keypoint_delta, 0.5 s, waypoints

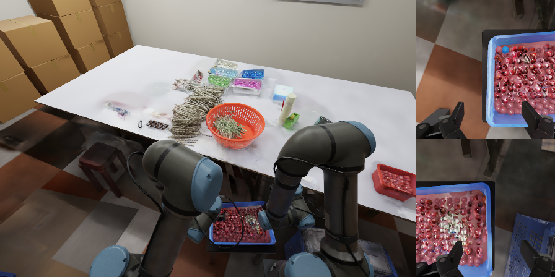R 377 1048 443, 0 100 9, 100 0 0, 88. L 21 1051 394, 0 99 16, 100 0 -1, 87. Camera 1603, 0 72 70, 100 0 0

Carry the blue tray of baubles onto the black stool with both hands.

done
